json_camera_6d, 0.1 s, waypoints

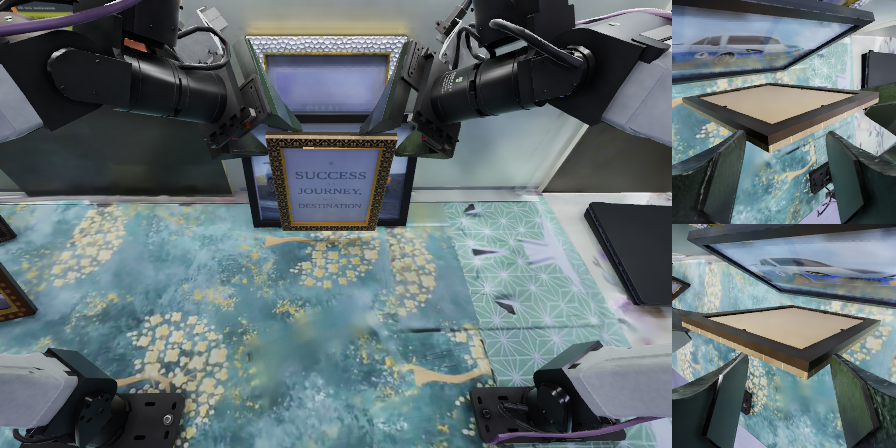R 70 -123 459, -57 -9 81, 77 27 57, 67. L -84 -123 451, 55 -12 82, 77 -32 -56, 66. Camera 548, 1 -63 -78
{"right": {"position": [0.070, -0.123, 0.459], "rotation": [0.277, -0.957, 0.085, 0.771, 0.274, 0.575], "gripper": 0.067}, "left": {"position": [-0.084, -0.123, 0.451], "rotation": [-0.330, -0.940, 0.081, 0.765, -0.317, -0.560], "gripper": 0.066}}

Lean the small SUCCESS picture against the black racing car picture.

{"right": {"position": [0.051, -0.135, 0.439], "rotation": [0.261, -0.965, 0.034, 0.706, 0.215, 0.675], "gripper": 0.066}, "left": {"position": [-0.066, -0.137, 0.431], "rotation": [-0.324, -0.946, 0.014, 0.709, -0.253, -0.659], "gripper": 0.067}}
